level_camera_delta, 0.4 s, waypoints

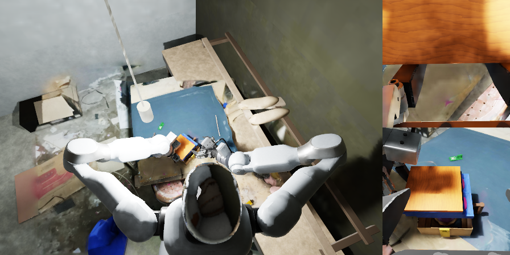R 14 1085 518, -64 51 58, 65 -6 76, 98. L -120 1225 501, 17 97 19, 76 -1 -65, 63. Camera 1342, -1 87 50, 100 2 0

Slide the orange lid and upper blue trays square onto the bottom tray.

R500500500500500500500 L515498521501500500501
